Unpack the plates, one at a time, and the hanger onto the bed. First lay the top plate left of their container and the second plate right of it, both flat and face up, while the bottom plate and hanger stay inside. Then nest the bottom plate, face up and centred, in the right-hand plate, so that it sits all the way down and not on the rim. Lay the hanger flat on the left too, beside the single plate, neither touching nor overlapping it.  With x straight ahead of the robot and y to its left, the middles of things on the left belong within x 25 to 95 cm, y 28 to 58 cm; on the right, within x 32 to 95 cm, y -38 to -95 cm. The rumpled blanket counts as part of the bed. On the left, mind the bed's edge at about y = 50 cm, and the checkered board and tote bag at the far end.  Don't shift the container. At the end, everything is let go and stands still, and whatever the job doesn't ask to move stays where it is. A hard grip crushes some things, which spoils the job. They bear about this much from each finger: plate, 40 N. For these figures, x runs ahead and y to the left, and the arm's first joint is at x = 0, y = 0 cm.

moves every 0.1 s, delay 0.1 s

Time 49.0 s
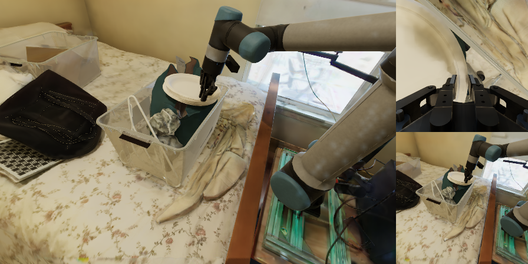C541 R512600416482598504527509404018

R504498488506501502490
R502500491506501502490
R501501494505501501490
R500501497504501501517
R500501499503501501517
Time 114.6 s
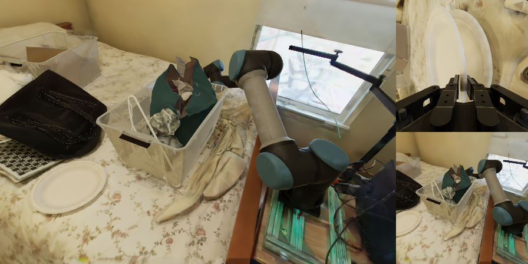C541 R484659548424563518564577498010

R501506501501501501490
R501506501
R500506501
R500506501
R500506500
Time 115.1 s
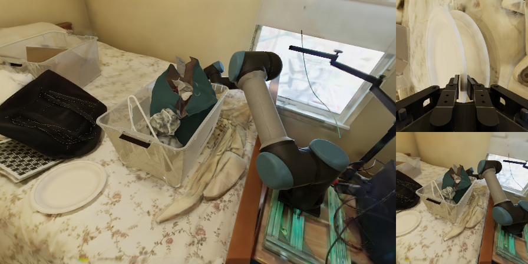C541 R485661549424562519563577498010

R500506500
R500505500
R500505501
R500504501
R500504501
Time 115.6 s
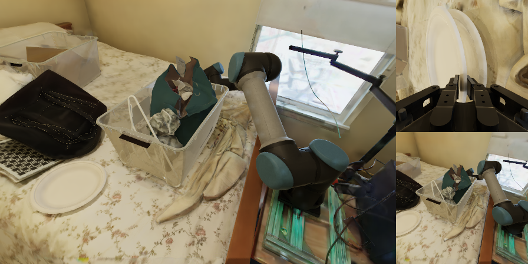C541 R485663549424562519563577498010

R500504501
R500504501
R500504501
R500503501
R500502501
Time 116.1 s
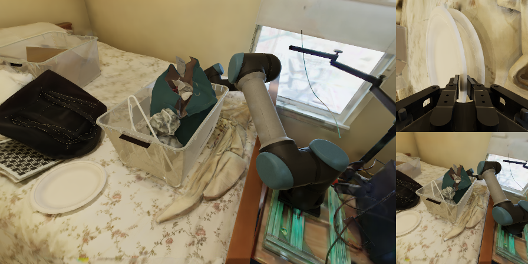C541 R485664549424562519563577498010

R500502500
hold
hold
hold
hold
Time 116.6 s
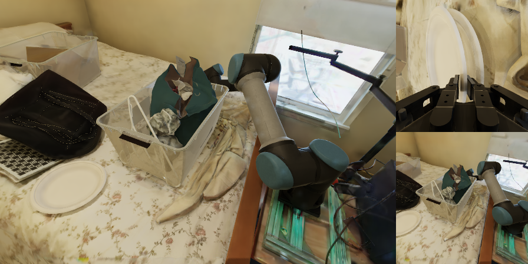C541 R485664549424562519563577498010

hold
R500501500500500500514
R500501500500500499510
R500501500500500499510
R500500500500500500510
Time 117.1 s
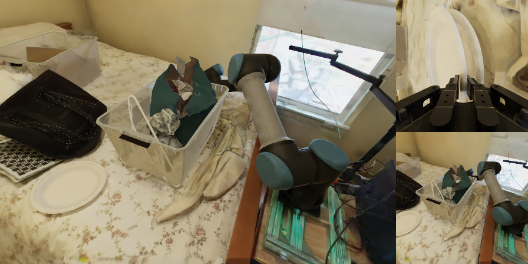C541 R485664549424562519563577499011

R500500500500500500507
hold
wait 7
R504499499499500497500
R508498498499500494500
R512498498498501491500
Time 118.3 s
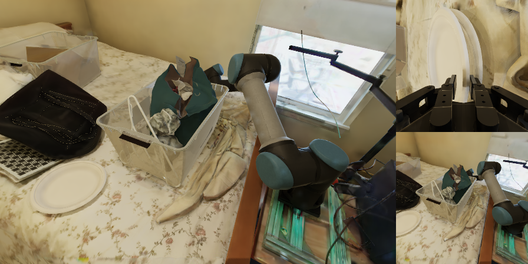C541 R485665549425563519564577498020

R515496497498501489500
R516494497498501488500
R516493497499501488500
R512493497499501491500
R512490496499501491520
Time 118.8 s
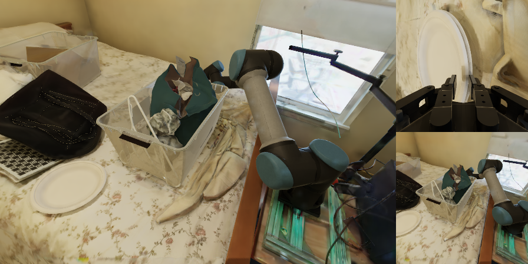C541 R490665548432571518571570496020

R513487496499501490520
R511482496499500491520
R509478496499500491520
R507475495499500492510
R505474495499500493500
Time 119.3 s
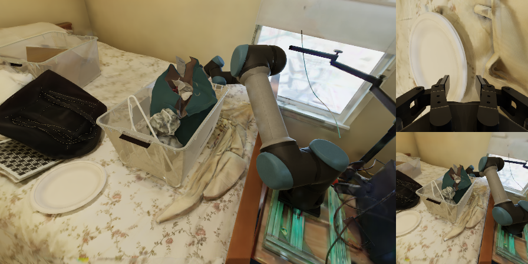C541 R493662548439577518578563494040

R503478496500500495500
R501483497500500496500
R500488498
R499492498
R498493498
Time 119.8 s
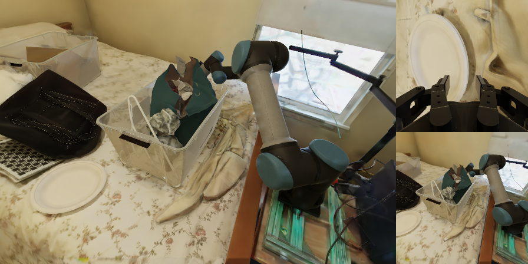C541 R495658547443580517581559493040

R498494499
R498495499
R499496499
R499498499
hold
